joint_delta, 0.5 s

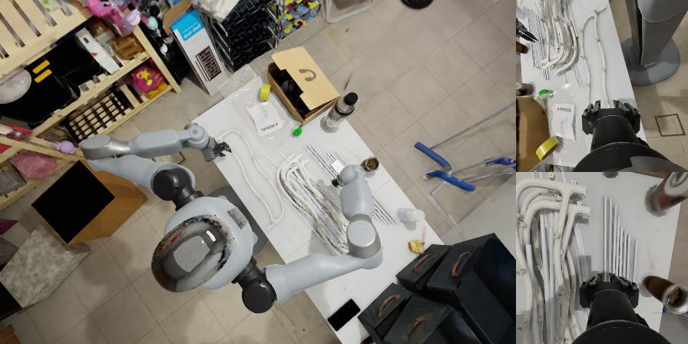R joints -147 -75 64 71 60 -25 -34, 563 -169 50, 10 -1 -99, 99 0 10, 20. L joints 133 -36 -63 -138 28 5 59, 214 288 99, 25 -25 -94, -92 25 -31, 39. Camera 166 -11 1401, 8 10 -99, 77 -64 0

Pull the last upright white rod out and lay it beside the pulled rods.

R661540508613510465433516 L500500500500500500500501
